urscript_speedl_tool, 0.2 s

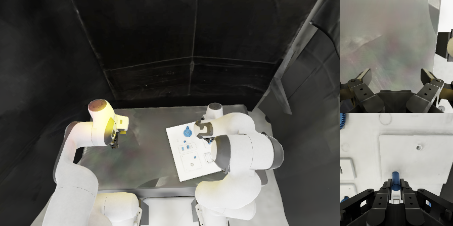R 247 1152 488, 6 98 -19, 97 -2 26, 14. L -297 911 400, -2 100 1, 3 1 -100, 85. Camera 1222, -2 85 52, 100 2 0

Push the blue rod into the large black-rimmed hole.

speedl(in_tool([-0.042, -0.039, -0.067, -0.01, 0.00, -0.01]), a=5) # right
rq_move(254) # right
speedl(in_tool([0.000, 0.000, 0.000, 0.00, 0.00, 0.00]), a=5) # left
rq_move(0) # left
